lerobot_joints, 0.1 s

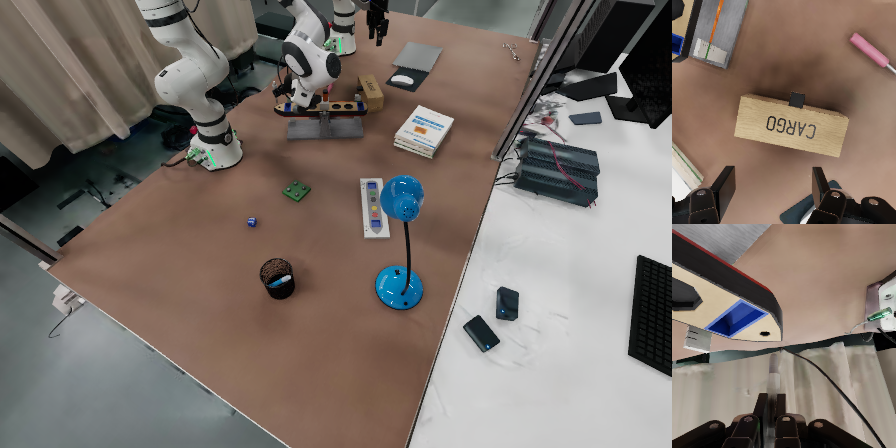R joints -5 -9 33 -149 36 90 23, 125 -287 199, -82 16 -55, -22 -98 3, 11. L joints -13 0 -37 -117 0 117 79, 357 109 282, 0 0 -100, -77 64 0, 64. Camera 856 -1152 849, -28 52 -81, 88 47 -1
{"right_j1.pos": -4.7, "right_j2.pos": -9.3, "right_j3.pos": 33.0, "right_j4.pos": -148.6, "right_j5.pos": 35.5, "right_j6.pos": 89.9, "right_j7.pos": 22.9, "right_grip.pos": 12, "left_j1.pos": -13.1, "left_j2.pos": 0.4, "left_j3.pos": -36.9, "left_j4.pos": -117.2, "left_j5.pos": 0.3, "left_j6.pos": 117.3, "left_j7.pos": 79.3, "left_grip.pos": 72}

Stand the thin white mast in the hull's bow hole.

{"right_j1.pos": -4.7, "right_j2.pos": -8.5, "right_j3.pos": 33.5, "right_j4.pos": -149.2, "right_j5.pos": 37.0, "right_j6.pos": 91.9, "right_j7.pos": 23.0, "right_grip.pos": 0, "left_j1.pos": -13.1, "left_j2.pos": 0.4, "left_j3.pos": -36.9, "left_j4.pos": -117.2, "left_j5.pos": 0.3, "left_j6.pos": 117.3, "left_j7.pos": 79.3, "left_grip.pos": 72}
